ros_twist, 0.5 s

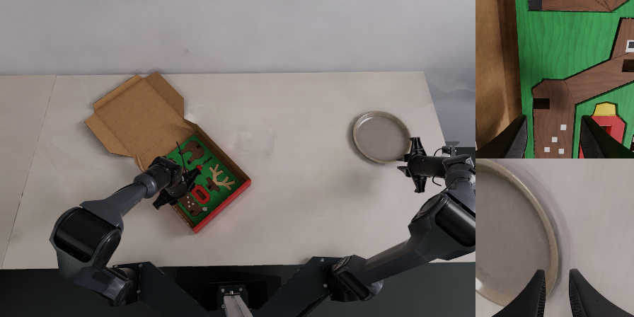R 334 -545 61, 41 8 -91, -90 -10 -42, 18. L 256 159 40, 0 0 -100, 66 -75 0, 42. Camera 7 -11 956, 37 -1 -93, -2 -100 0

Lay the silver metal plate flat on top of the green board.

right_twist: {linear: {x: 0.018, y: 0.002, z: -0.048}, angular: {x: 0.00, y: 0.00, z: 0.00}}
right_gripper: {position: 0.018}
left_twist: {linear: {x: 0.000, y: 0.000, z: 0.000}, angular: {x: 0.00, y: 0.00, z: 0.00}}
left_gripper: {position: 0.041}
